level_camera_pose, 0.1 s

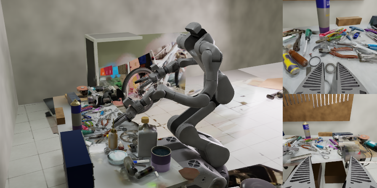R -24 675 2065, -87 38 -30, -33 0 94, 119. L -185 833 1676, -79 61 -7, -9 -1 100, 39. Camera 855, 0 34 94, 100 0 0
R494669766413538470467500594119 L454708669421561493491499600039

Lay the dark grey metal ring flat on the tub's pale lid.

L454709669421561493491500600039
